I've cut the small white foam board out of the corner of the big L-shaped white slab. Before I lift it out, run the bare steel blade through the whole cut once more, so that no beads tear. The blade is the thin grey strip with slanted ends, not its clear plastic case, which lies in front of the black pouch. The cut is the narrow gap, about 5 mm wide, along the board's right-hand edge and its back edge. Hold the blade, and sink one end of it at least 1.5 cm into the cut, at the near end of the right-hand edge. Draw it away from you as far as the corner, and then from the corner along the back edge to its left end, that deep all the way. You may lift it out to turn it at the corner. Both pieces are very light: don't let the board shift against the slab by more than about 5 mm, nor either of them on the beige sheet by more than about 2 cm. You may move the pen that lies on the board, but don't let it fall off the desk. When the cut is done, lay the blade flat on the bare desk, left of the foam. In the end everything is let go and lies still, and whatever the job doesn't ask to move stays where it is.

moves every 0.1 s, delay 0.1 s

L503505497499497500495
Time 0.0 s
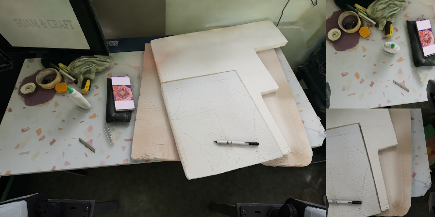C563 R587565305499587550600500502098 L411562309500587550600501499098

L507510494499493499495
L516522487498483498483
L522528480499474498485
L526539472498463497473
L526546469498454496480
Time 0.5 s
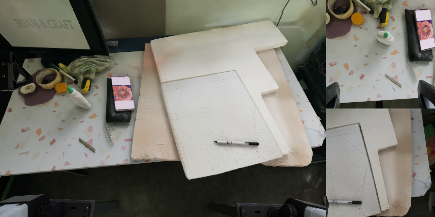C563 R587565305499587550600500502098 L421575302496591542599499512069

L524553470499449496475
L521556474500447496484
L519560478502448497482
L519565480503451497489
L517569483503457498489
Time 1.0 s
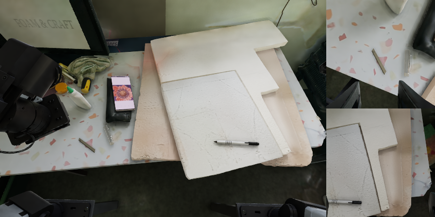C563 R587565305499587550600500502098 L434602289480594526581501558034

L515569485503462498494
L510559490503471499495
L505551493503478499500
L501534497503486500500
L499522498502492501500
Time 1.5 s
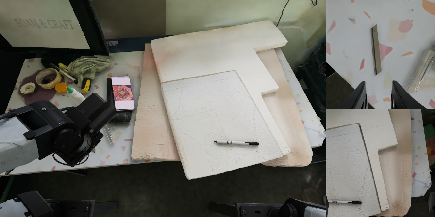C563 R587565305499587550600500502098 L438628284474595518558500581027

L500510500502496501500
L500504501502498501500
hold
hold
hold
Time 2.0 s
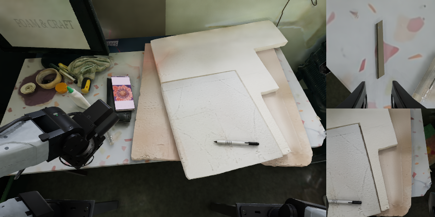C563 R587565305499587550600500502098 L438630284473595518556500583027

L500505502
L499509502
L498517502
L498521502
L496521500
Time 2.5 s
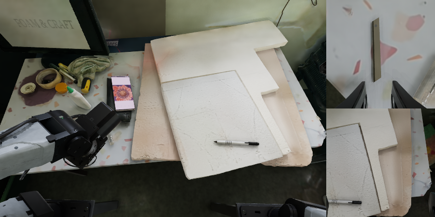C563 R587565305499587550600500502098 L439636285474595519555498583027

L495518498
L496513499
L497509499499499502500
L497505500
L498503501
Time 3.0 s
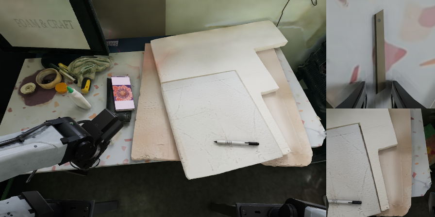C563 R587565305499587550600500502098 L438641284473594519555499583027

L498503501
L498502501
L498503501
L498503501
L498503501
L498502501
L498503501
L498503501
L498503501
L498503501
L498503501
L497504499
L496506497498500502500
L496506496498500502474
L496506497498500502474
L497505496497499501492
L497505495497499501492
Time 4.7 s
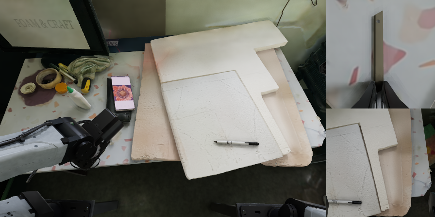C563 R587565305499587550600500502098 L438641285472594519555499583009

L497505496497500501492
R497501500500500501500 L496500495497500501492
R495502501499499502500 L495495494497499502492
R489505501498499504500 L498480495498501501492
R484508502496498507500 L503467499500502499492
R479511502494498510493 L518458512506508495492
R476513502493498512493 L529456520511514492492
R473513503494497512492 L536465522513524492492
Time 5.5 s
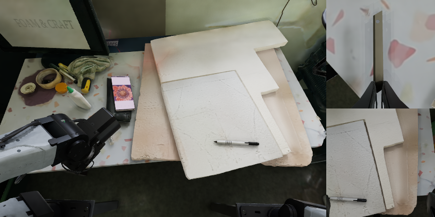C563 R582568306492589544600507504090 L440631282473594521562500579009

R472513502494498513500 L540472523515531493492
R472513501493498513495 L543477524517536494492
R472513501492498514500 L543478523517539496492
R472513501492498514494 L539482519517540499492
R471514501492498514500 L535487515516540502492
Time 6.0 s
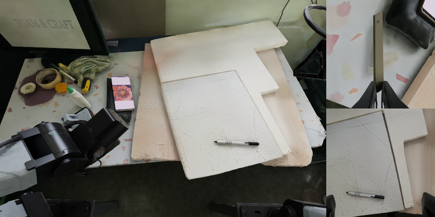C563 R575572307481591538598519505082 L457624291499588547585476546009

R471514501492497514494 L533489513515541503492
R471513501493497514500 L533488513515541502492
R471512501493498514495 L536489511515543502492
R471511501493498514500 L538490510515544502492
R471511503493498514494 L539492508515544502492
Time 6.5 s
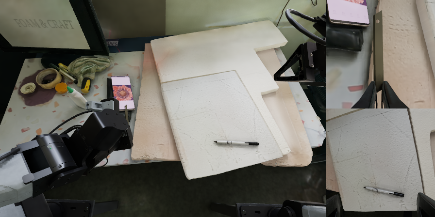C563 R566577307467590528594532505074 L473619298530574560594467494009

R471511503493498514500 L540494508515544502492
R470511502493497514495 L541496506515545503492
R471511502493497514500 L542496505515546502492
R471511502493497514494 L544494504516547500492
R471511502493498514500 L546489505517547498492
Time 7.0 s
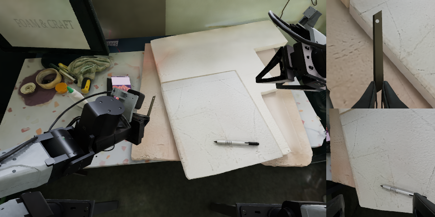C563 R557582309455587519589545505065 L488618304558563552579472445009

R470510501492498515494 L550481507519547496492
R470510500492498515500 L553472510521548493492
R470510501492498515495 L553469511522548491492
R471509500492497514500 L551469510522548490492
R471509500492497514495 L547470508521544490492
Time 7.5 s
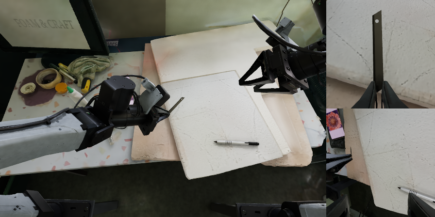C563 R548587310443581511582557502056 L505618309581554524539482409009

R471509500492497514500 L542471505520541490492
R470511500492498514495 L531474503517533490492
R470512500493498513500 L522476503514525491492
R469515498493499511500 L513479502510517492492
R468518497494499509500 L509480502508511493492
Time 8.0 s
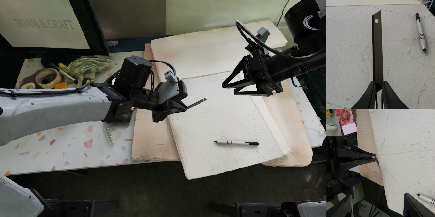C563 R538593311433574504574567501050 L516615310588548501504494400009

R468521496494500506500 L505482503506507494492
R469523495494500505500 L504484504504505495492
R472523495494501503500 L504484505503504495492
R475522494494501503500 L504484505503504495492
R481517495495501502500 L503488504503503496492
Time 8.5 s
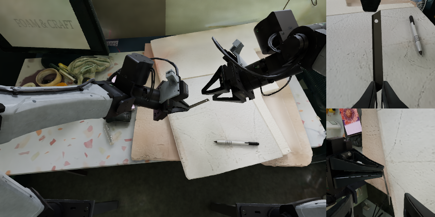C563 R527602311430571503571570502050 L516612310589545499500498400009

R487513495495501502500 L502493502502502498492
R492508496496501501500 L501497501
R495505497497500501500
R496503497
R496503498
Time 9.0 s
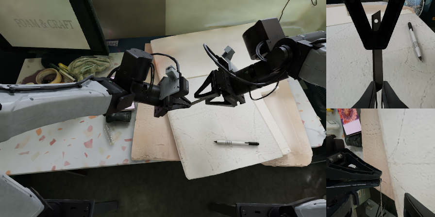C563 R525604311430571502571570499050 L517610311590543497497500400009

R496503498
R496503498
R497502498
R498501498
R498500499
R498500499
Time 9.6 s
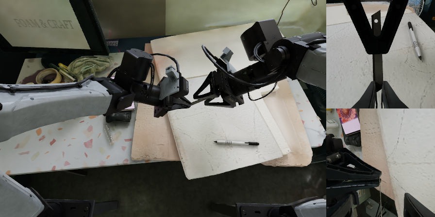C563 R524605310430571501571570498050 L517610311590543497497499400008

hold
hold
hold
hold
R504500501500501500487
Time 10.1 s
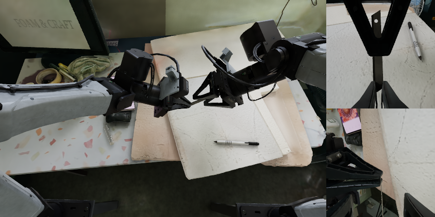C563 R524605310429571501571571498050 L517610311590543497497499400008

R508500502500501500487
R508500502500501500483
R506500501500500500489
R506500501500500500495
R506500502
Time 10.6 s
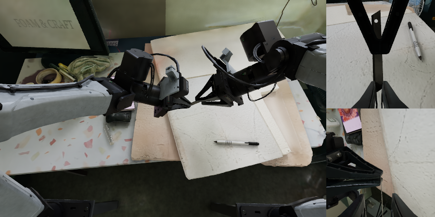C563 R524605310429570500570571498027 L517610311590543497497499400008

R505500502
R505499502
R504499502501500500491
R503499502501500500491
R501498501501500500495
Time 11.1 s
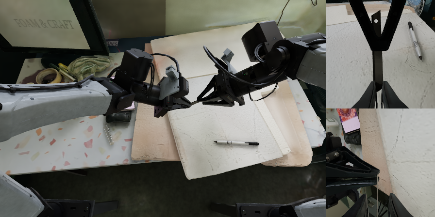C563 R525605310429570500570571498018 L517610311590543498498499400008

hold
hold
hold
R499498501501500500482
R499498501501500500482
R499499500 L500500500500500500522
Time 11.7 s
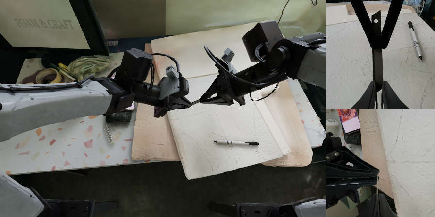C563 R525605310429570500570571498001 L517610311590543498498499400008

R499499501 L500500500500500500522
L500500500500500500516
hold
hold
hold
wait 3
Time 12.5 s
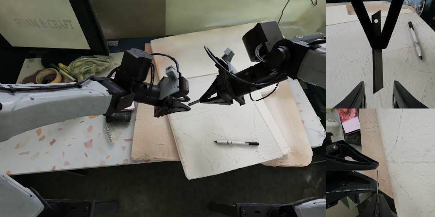C563 R525605310429570500570571498001 L517610311590543498498499400029

hold
R504496500 L499500499
R508492500 L498499499
R521487495501499496499 L494497499
R534482493503498493499 L490495500
R550486485507494487499 L490493497500499501500
R561491477510490481499 L492490493500498502500
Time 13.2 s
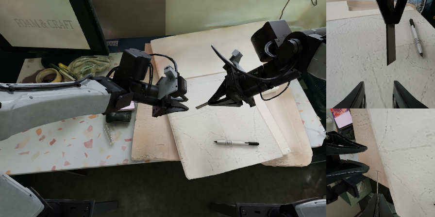C563 R534603306434575496575566493001 L515612312589545498499496400029

R570500470511487475499 L500490488499492508492
R575507467512485471499 L506492487498486513492
R579513462510483468499 L515499486496477520487
R582519455506483465499 L521502488496470525491
R581521456504483465499 L522501494497466526490
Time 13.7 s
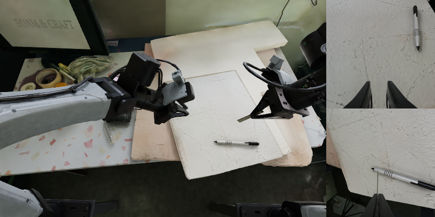C563 R563603293462593500592538508001 L518615304575566505515490402014

R580521456503483465499 L520499500499464525494
R567523462500485471499 L515506505500467521491
R554525466498487476499 L510518506499471518495
R535527478497489484499 L503524507500479511500
R520526483496492490499 L501523507501485505500
